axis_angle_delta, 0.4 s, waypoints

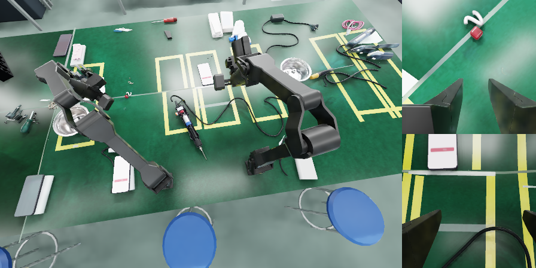R 375 -158 134, 50 1 -87, 2 -100 0, 86. L 431 443 69, 27 -23 -93, -72 -70 -3, 26. Camera -39 39 659, 34 -4 -94, -15 -99 -1

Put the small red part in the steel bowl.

right position: 0.0 0.0 0.0; rotation: 0.10 0.73 0.68 0.3; gripper: 8.6
left position: 1.6 -3.3 -1.2; rotation: -0.24 0.30 -0.92 4.7; gripper: 2.7
